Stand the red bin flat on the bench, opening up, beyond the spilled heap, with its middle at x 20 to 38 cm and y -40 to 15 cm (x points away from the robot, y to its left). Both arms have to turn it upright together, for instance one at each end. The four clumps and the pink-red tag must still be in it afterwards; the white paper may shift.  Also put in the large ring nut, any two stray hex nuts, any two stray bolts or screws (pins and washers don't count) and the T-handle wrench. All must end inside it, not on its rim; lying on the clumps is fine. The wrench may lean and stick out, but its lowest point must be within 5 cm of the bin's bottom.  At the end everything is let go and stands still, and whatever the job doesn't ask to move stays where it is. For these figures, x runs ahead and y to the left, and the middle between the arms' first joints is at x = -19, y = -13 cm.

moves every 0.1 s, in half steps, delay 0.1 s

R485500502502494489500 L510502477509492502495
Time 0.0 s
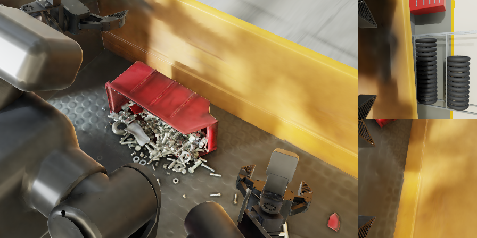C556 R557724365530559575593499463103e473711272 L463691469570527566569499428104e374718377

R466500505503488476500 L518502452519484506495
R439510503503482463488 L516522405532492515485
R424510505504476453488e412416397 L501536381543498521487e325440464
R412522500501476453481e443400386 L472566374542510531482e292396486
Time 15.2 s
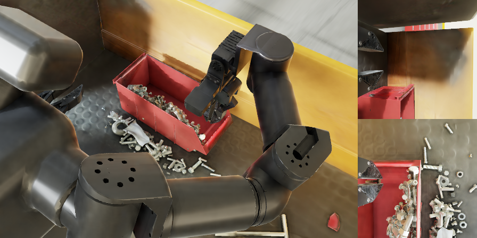C556 R519741418492599509422488561007e539672335 L432734435557514581581501442033e335687337

R471584533500516506494
R485564508
R497534500500500500516
R494514500500500500516
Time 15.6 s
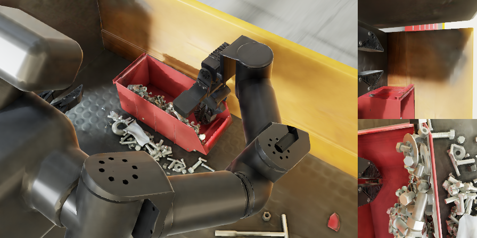C556 R516754422490599509427486567008e534676340 L432734435557514581581501442033e335687337

R495502503500500500513
R497500503500500500505
hold
hold
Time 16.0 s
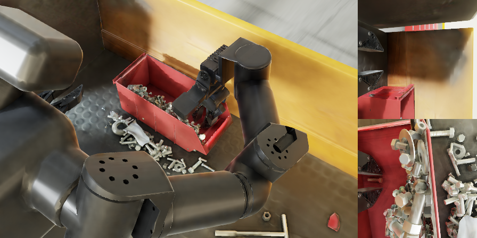C556 R516755422490599509427487567022e534677340 L432734435557514581581501442033e335687337

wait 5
R501476498
R503450497500502500500
R517420475498518499500
R529406451497532497500
R540422424497538497500
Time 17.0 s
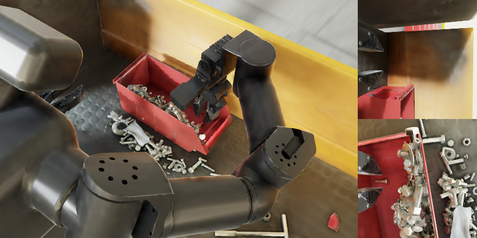C556 R518743418492599508433488573022e538675334 L432734435557514581581501442033e335687337

R542440406494540498500
R544480392493542496500
R544512389494540498500e528478383
R533540383493538499500e519476384
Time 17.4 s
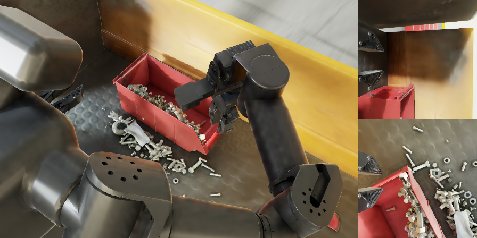C556 R527734400496600507458492590022e545673313 L432734435557514581581501442033e335687337

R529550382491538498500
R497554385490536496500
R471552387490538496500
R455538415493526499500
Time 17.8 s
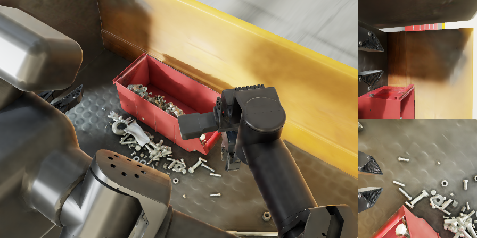C556 R531743379500600503486497599022e547670293 L432734435557514581581501442033e335687337

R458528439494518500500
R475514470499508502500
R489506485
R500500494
